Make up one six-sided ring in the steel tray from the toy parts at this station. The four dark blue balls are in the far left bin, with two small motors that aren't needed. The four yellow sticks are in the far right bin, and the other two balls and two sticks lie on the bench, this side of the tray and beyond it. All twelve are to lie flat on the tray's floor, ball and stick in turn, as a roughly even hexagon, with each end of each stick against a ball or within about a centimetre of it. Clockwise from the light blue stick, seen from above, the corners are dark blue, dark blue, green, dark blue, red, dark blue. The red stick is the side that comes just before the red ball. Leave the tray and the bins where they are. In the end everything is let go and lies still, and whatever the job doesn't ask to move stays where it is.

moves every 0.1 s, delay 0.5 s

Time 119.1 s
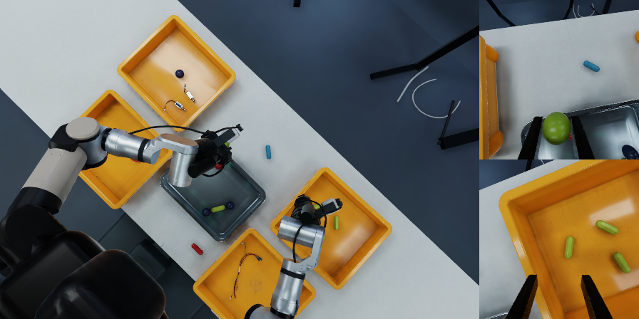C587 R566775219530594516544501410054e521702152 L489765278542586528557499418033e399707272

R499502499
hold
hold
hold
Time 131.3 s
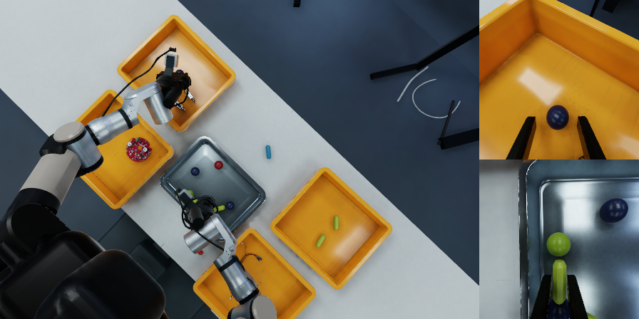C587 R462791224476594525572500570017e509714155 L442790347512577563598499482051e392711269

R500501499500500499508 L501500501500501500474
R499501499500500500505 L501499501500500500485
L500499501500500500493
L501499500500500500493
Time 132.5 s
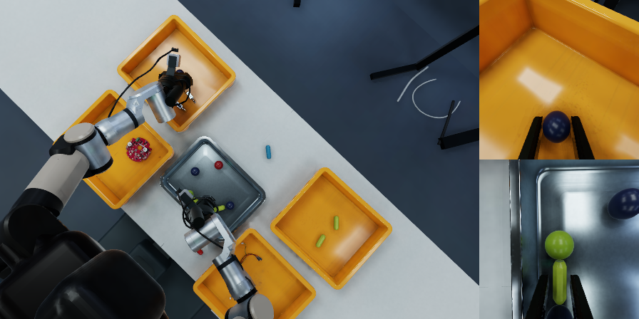C587 R462794223476594524572500570025e508715155 L443793348512577562598499481033e395711269

R503468501501501500508 L517470464500515500490
R504468502 L518471464500515500490
R505472501500501500500 L516475468500513500490
R506476501 L515478473500512500490
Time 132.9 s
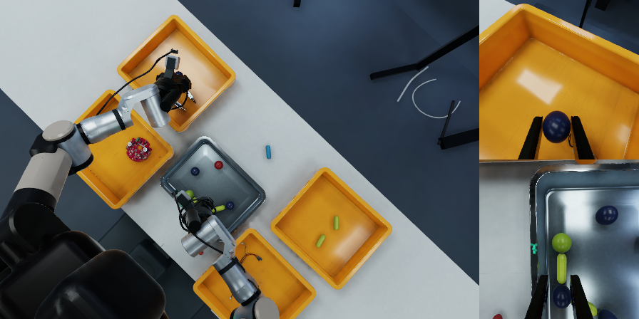C587 R462780223476594524572500569030e512712155 L446779340519577561596499471033e382710270

R505487501 L507488485500506500490
R503495501 L501496496
hold
hold
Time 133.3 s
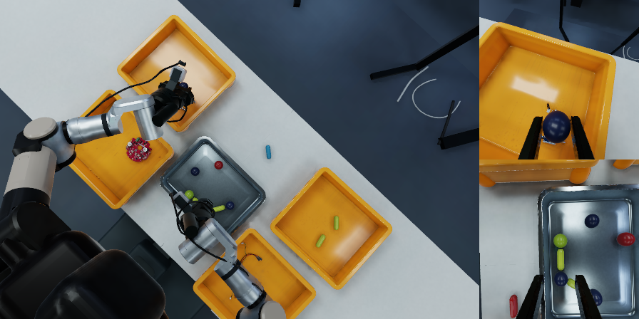C587 R462770223476594525573500569038e515708155 L453768327530577557589499454033e374707272

hold
hold
hold
hold
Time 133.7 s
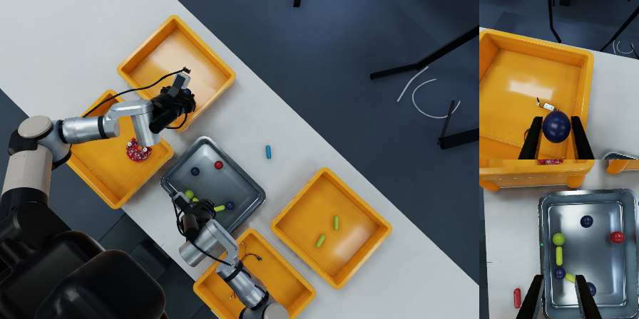C587 R464765223476594525573500568038e517706155 L455764321535577554585499447033e372705273

R505500504500502499500e500500500
R520501513501507498500e500501498
R542503524502513498500e500502494
R563506528502519498500e500503491
R584507526502524497500e500503488
R600508518501528497500e500503487
R613510503500532498500e500502485
R619512484499534499500e500502483
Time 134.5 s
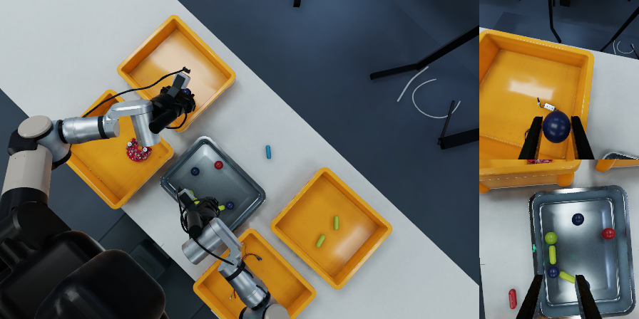C587 R470765227480594527578498563038e517706155 L455764322534577554585499447033e372705273

R617514464498534500500e499502482
R608516447497533501500e499502482
R595519433497532503500e499501482
R578520426497530504500e499501483
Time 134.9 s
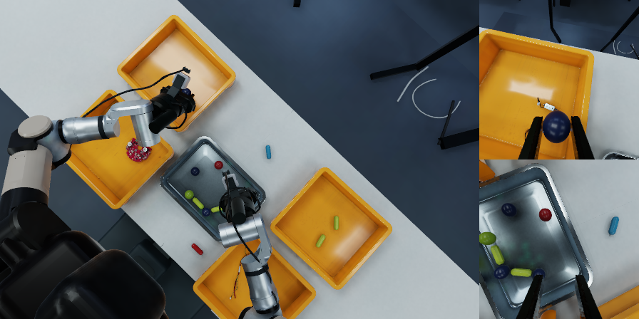C587 R512768236497594535596494526038e517707149 L455764322534577554585499447033e372705273

R559519426497527504500e498501484
R541517435498522504500e498501486
R526514449499516503500e499500489
R513509469499509502500e499500494
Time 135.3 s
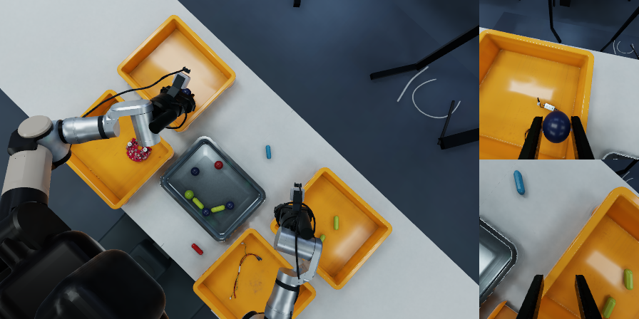C587 R552773220510595531599495484038e517708143 L455764322534577554585499447033e372705273

R505504487499503501500e500500498
R501501497
hold
hold
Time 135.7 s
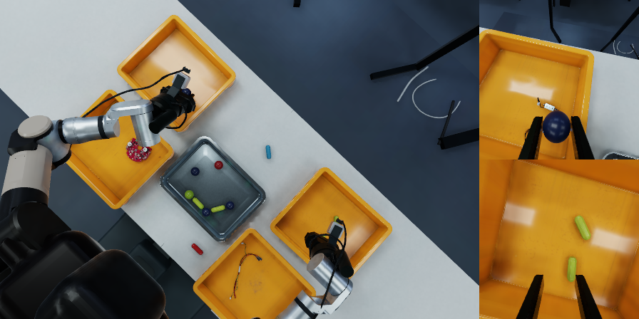C587 R575780192514596523587499451038e517708138 L455764322534577554585499447033e372705273

hold
L511509486499505501490e505505498
L540528448497519502490e519516490
L574546397496535502490e537529480
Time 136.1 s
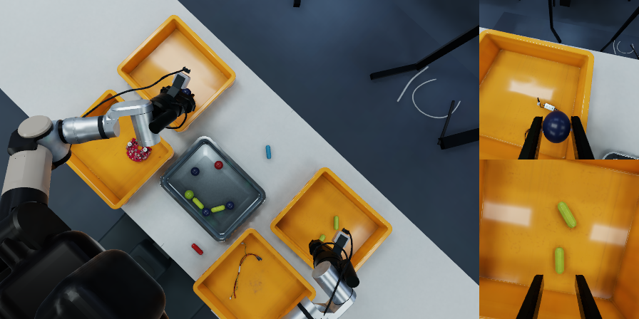C587 R577781187514597522584500446038e516708136 L455764322534577554585499447033e373706272

L591546356497546501490e550533472
L557524405498529500490e532519481
L549513403499529497490e532515480
L550509389502535496490e535514476
L542505392500530496490e532513477
L516500459501512498490e514504491
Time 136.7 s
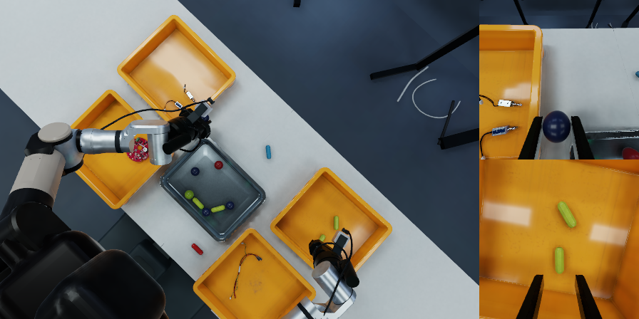C587 R577781187514597522584500446038e516708136 L475776294548579538562500421033e381713267

L503500493
hold
hold
hold
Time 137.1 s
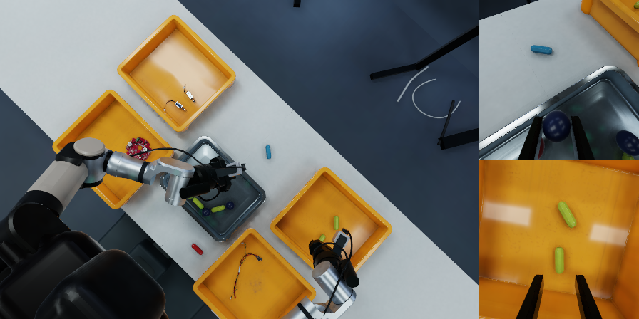C587 R577781187514597522584500446038e516708136 L496783250562577512520499402033e395720259

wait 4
R501506500 L500505500
R501511501 L500509500
R500514502500499500500 L499510499
R500514502 L499511498
R500514502 L499511498
R500514502 L499511497
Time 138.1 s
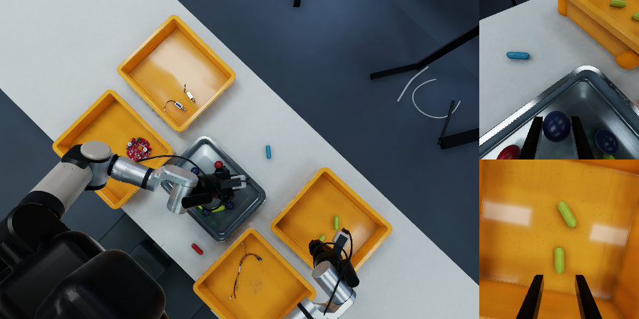C587 R577781187514597522584500446038e516708137 L498783244564576508514499401033e397721257

R500513502 L500511497
R500513502 L500511498
R500514502 L500511498
R500514502 L500511498
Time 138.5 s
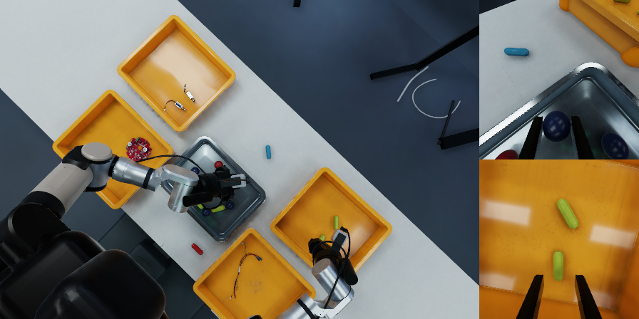C587 R578786187514597522585499447038e516708140 L498787245564576508514499401033e398721256

R499510502 L499508497
R499506502 L499506498
R499503502501500501471 L500503498500500500514
R499502501501500501471 L500501498500500500511
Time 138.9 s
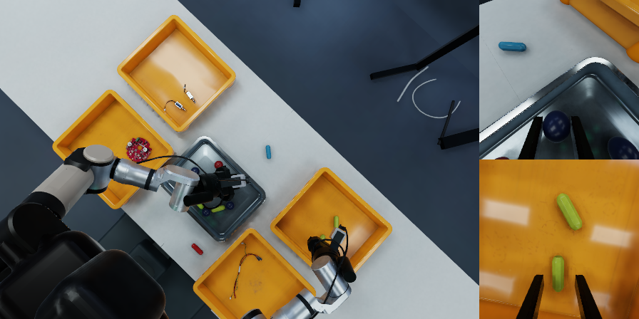C587 R578792188514597522585499448038e516708144 L498791245564576508514499401033e398722254

R499500501500500500483 L500501497500500500507
R499500501500500500494 L500501498
R499501500500500500494 L500501498
R499502499500500501494
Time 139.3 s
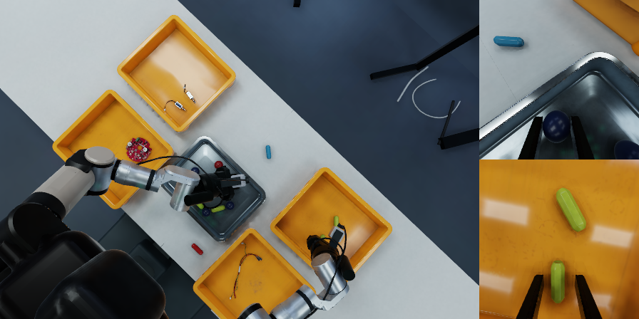C587 R578795188514597522585499448032e517708147 L498793245564576508514499401034e399723253

R499492499 L500491499
R498482498 L499482499
R494469500500496499490 L496469493500504501500
R487461504500492499490 L492461488500508503500
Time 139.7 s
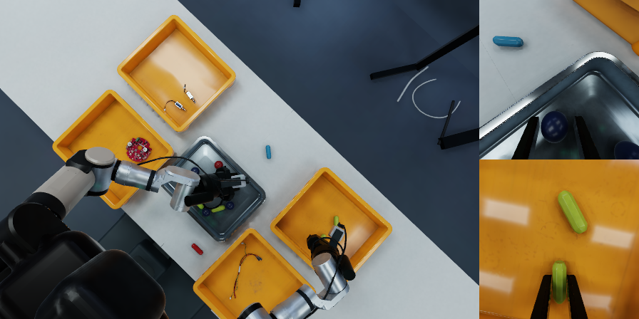C587 R578795188514597522585499448016e517708147 L498794245564576508514499401042e399723253

R479462512500488499490 L488461478500512504495
R473467518500485500490 L483465471501514504495
R469470521500484500490 L480469467501515505500
R469471522500484500490 L480470467500515505500
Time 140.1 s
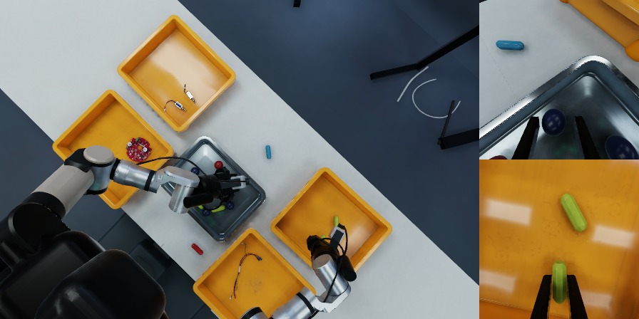C587 R576788189512597522587500450016e516708142 L497787243563577507512499401042e398721256

R472475519500486500490 L483474471500514504500
R477478517500488499490 L485478475500512504500
R488488510500494499490 L491488487501506502500
R497496503 L498495497
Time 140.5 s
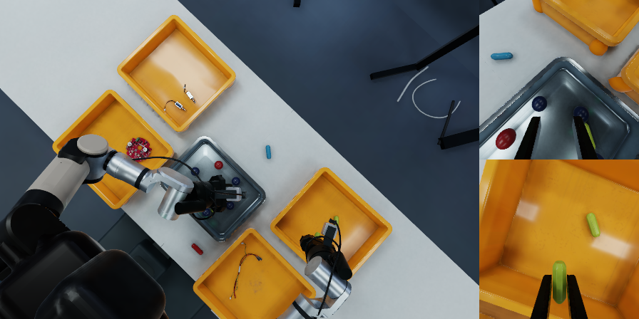C587 R566774196508597525595500468016e516708135 L490773232558582496493500400038e397716262

hold
hold
hold
L496506490500504502500e502501498
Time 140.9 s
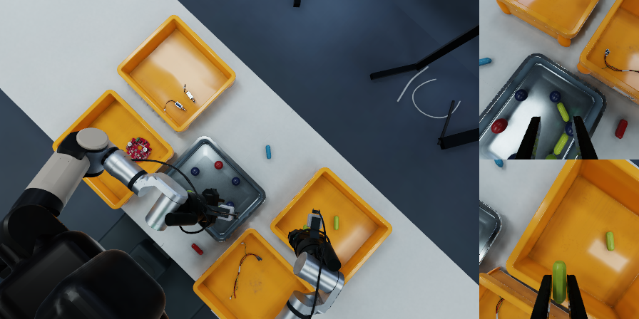C587 R556765203505596526599500483016e516708134 L484764222552584487478499402038e399713266

L485519464501513506500e510506490
L469533435503524509500e518511480
L456538419505532511500e523513474
L449536422506535510500e524512471
L454527437505531508500e520509475
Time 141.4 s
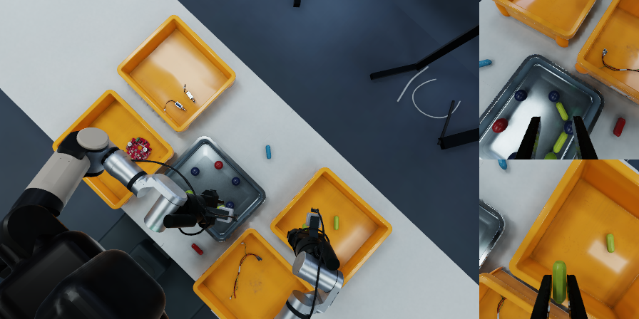C587 R556765203505596526599500483016e516708134 L484764221552585487477499403038e400714265

L467517461504520505500e513506483
L488506485502508502500e506502492
L498501497
hold
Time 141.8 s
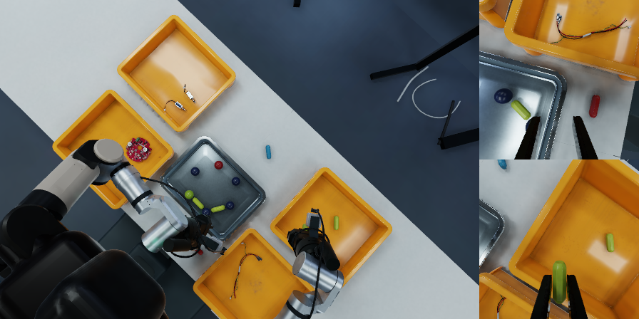C587 R556765202505597526599500483016e516708134 L470777196534591477444500417038e406717258

hold
hold
R495502506500498501490e500500504
R483508520501493502490e500502512
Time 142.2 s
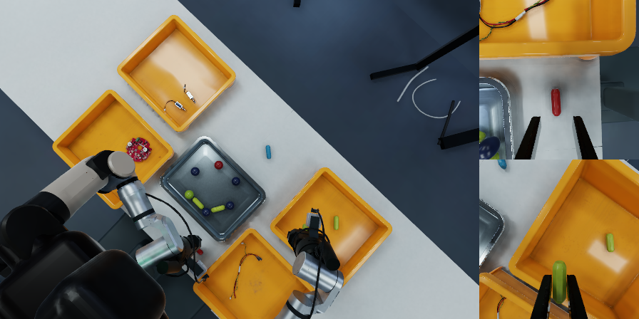C587 R556765202505597526599500483016e516708134 L459783183522594475426499433038e410719252

R465514540502486504490e499505524
R447519555502479505490e497506535
R434519564503474504490e495505543
R424518565503471503490e493502548
R420515561502470502490e491498551
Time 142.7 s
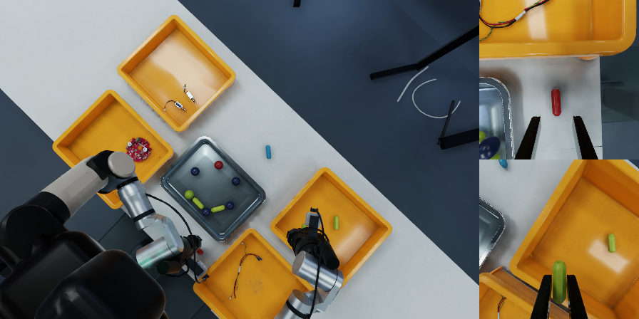C587 R554767205503597526599501487016e516708137 L459783182522594475426499433038e411720252

R422512554501469500490e489495552
R429510545501470497490e487492549
R439508534501472495490e487491543
R452506524501476494490e488490535
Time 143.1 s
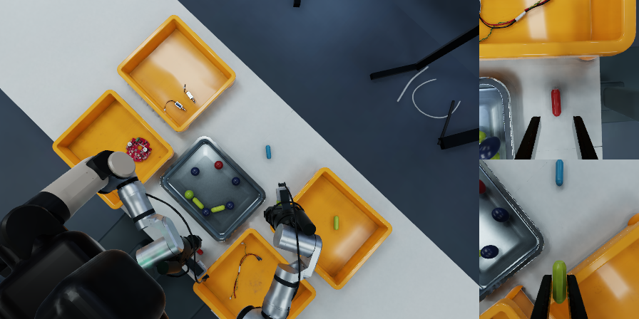C587 R532774226489596527598506517016e515710149 L459783182522594475426499433038e411720252

R467504517501482495490e490492526
R482502510500489497490e493495516
R493501505500496499490e497497507
R498500502
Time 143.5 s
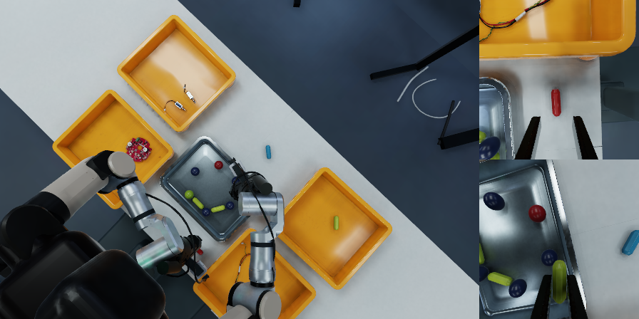C587 R502780246480596521582505556016e510708168 L459783182522594474426499433038e411720252

hold
hold
hold
hold
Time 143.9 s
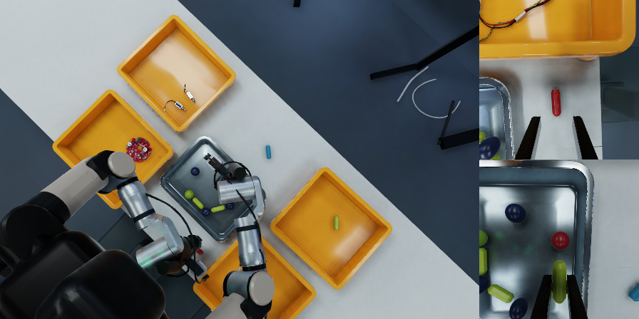C587 R490782252481597517568500573016e507705178 L459783182522594474426499433038e411720252

hold
R500504501 L501505500
R501510500 L502510499
R500513499 L502513499
R499514499 L501513498
R499514499 L501513498
R499514499 L501514498
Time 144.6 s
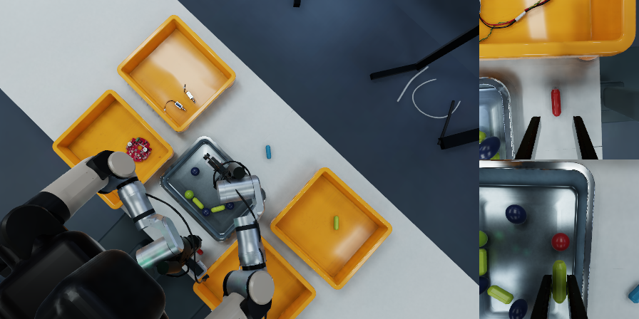C587 R490782252481597518568500573016e506705179 L460783182522594474426499433038e411720251

R499514499 L501514499
R499513499 L500513498
R499513499 L500513498
R499514499 L501513498
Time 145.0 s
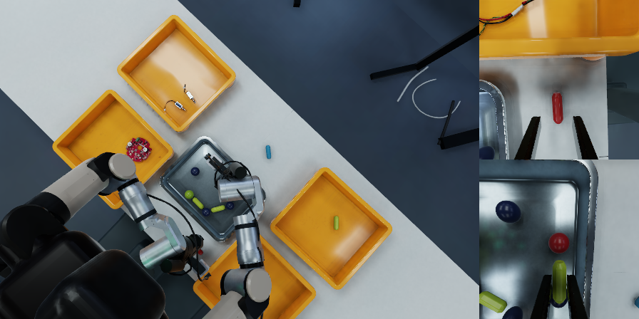C587 R490786252481596518568500573016e505706179 L460788182522594474426499433038e410720250

R499511499 L500510499
R499507499 L500506499
R499503499500500500514 L500503499500500499471
R498501499500500500509 L500501499500500499471
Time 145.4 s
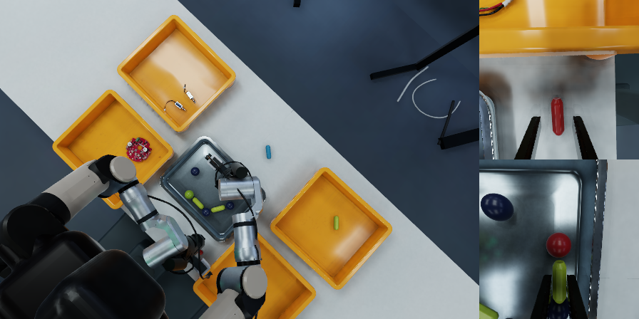C587 R490792252481596518568500573016e502707181 L461794181522594474426499433038e410722248

R499501499500500500506 L498501499500500500483
L498501500500500501493
L498501499500500500493
L499501500500500500493
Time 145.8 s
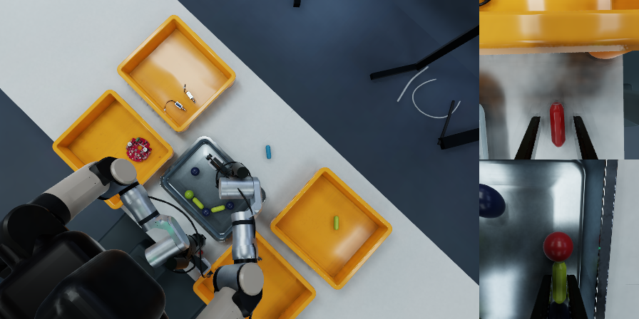C587 R490795252481597518568500573017e500708182 L462796181522594475426499433032e410722247

R500492500 L498492501
R500482500 L497483503
R507469497501503500500e525488488 L500469512500496500490
R514460495502507501500e532485481 L501461521500491500490
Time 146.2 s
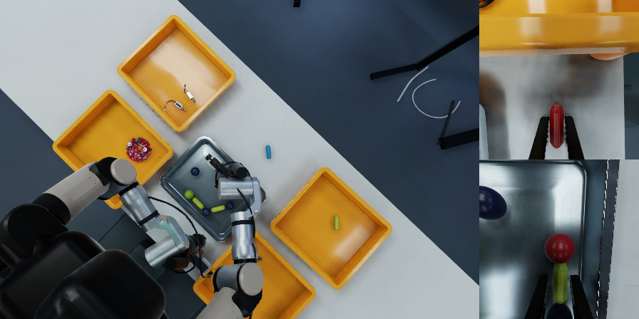C587 R490795252481596518568500573025e500708181 L462796181523594474426499432016e410722247

R526462489502511501530 L504461531500487499490
R530465486503514502530 L506466537500485499490
R535469482503515502518 L507469541500484499490
R534470483503515502500 L507469541500484499490
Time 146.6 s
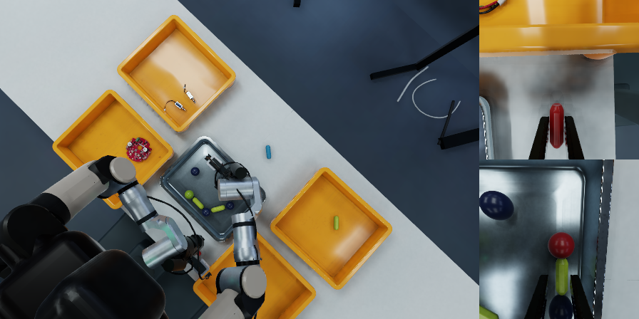C587 R490788251481596519570500571025e505706178 L460790182522594475428499431016e409721250

R531474484503514502500 L506474537500486499490
R526478486503511502500 L506478532500488499490
R514488492501506501500 L503487518501494500490
R504496499 L502495507
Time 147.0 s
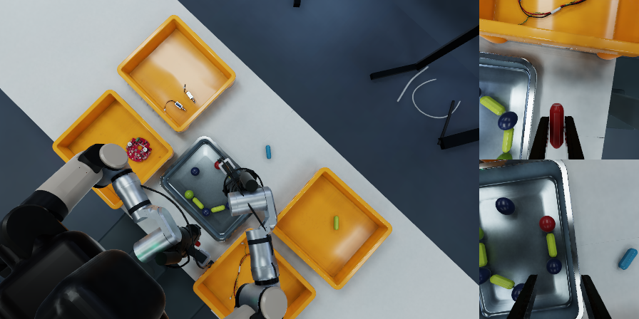C587 R503773246483595525582499557054e517701167 L462775196527594480443498418016e405717258

R498499501
R498499501
R499499501
hold
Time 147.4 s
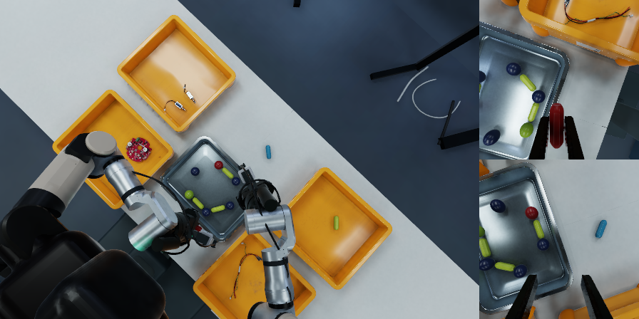C587 R513766240486594531590499544055e523698158 L463767207530594484457499410016e402714264

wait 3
R505500503501503500500e499502499
R521500508504512500500e498506495
R543502511508523500500e495511490
R565505508511533500500e493515485
R582509496512540500500e490518482
R594515478511544500500e488520479
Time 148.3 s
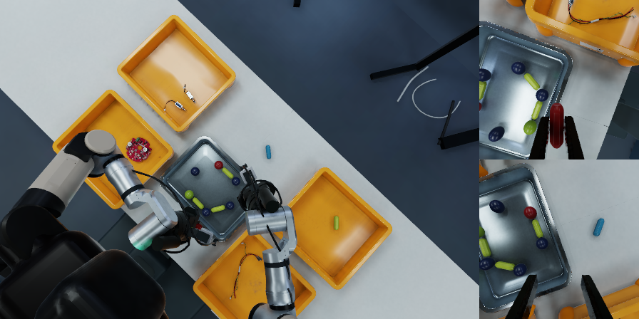C587 R514765241486594531591499542055e522698156 L463767208530594485457499410016e402713265

R597521457510546500500e487520477
R592525438508545500500e486518476
R579527425506540499500e486516476
R562526424504534499500e487513479
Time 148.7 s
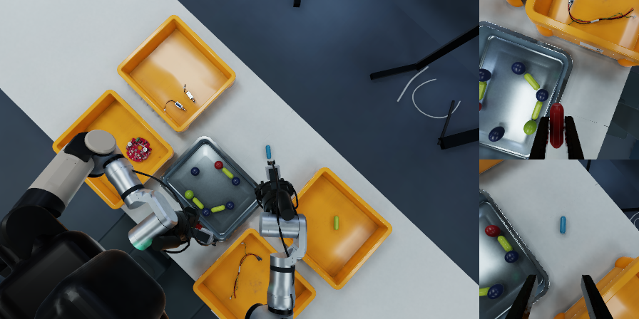C587 R534765244501589546600496506055e520702153 L463767208530594485457499410016e402713265

R543523434502526499500e490509483
R524514458501516499500e494505490
R509506482500506500500e497502496
R502501496
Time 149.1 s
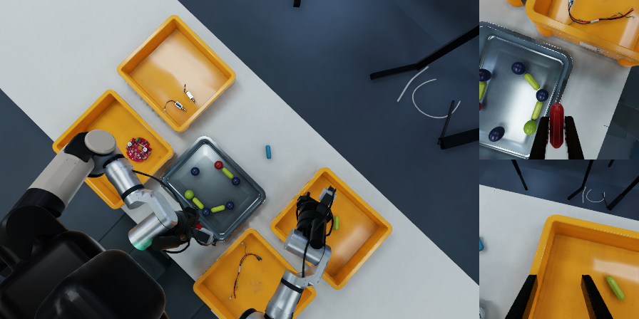C587 R572773226533582547583499444055e516709144 L463767208530594485457499410016e402713265

hold
hold
hold
L505504508499495500490e497500501
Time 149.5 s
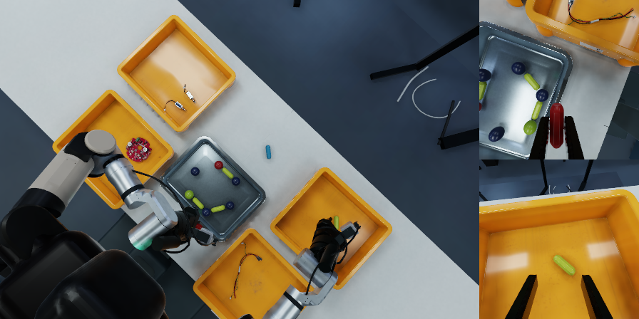C587 R588780203548580537561500421055e512713138 L463767208530594485457499410016e402713265

L515514532499483500490e489500503
L522527565499469501490e481500505
L519535591500461501490e475500506
L509536603501460501490e474499506
L497530593502466501490e477498505
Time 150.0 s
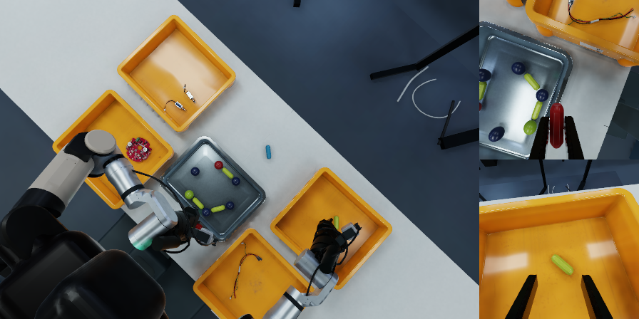C587 R588780203548580536561500421055e512713138 L464767209531594485459499409016e401713265

L492519563502478501490e485499503
L494509525500491501490e493500501
L498503505
hold
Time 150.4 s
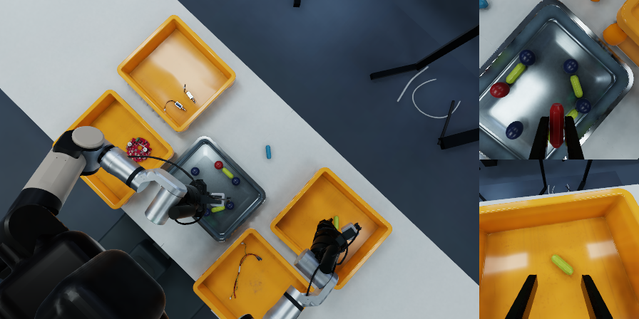C587 R588780203548580537561500421055e512713138 L472777236535594498501497400016e395713267

hold
hold
R501505501500499500500 L499503499
R503510502 L499505499
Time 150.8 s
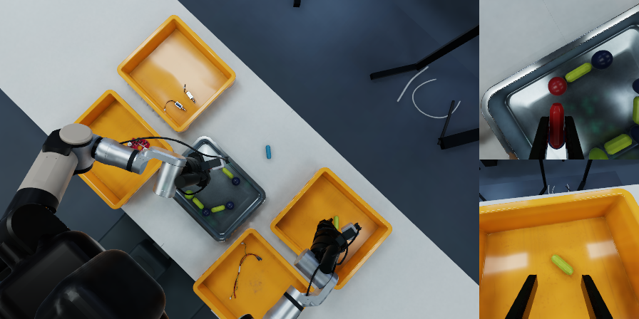C587 R588780203548580537561500421055e512713138 L471784257533594508527499404016e389712268

R503512503500498500500 L500506499
R503511504500497500500 L500506499
R503511504 L500505498
R503511504501498500500 L500505498
R503512504 L500506498
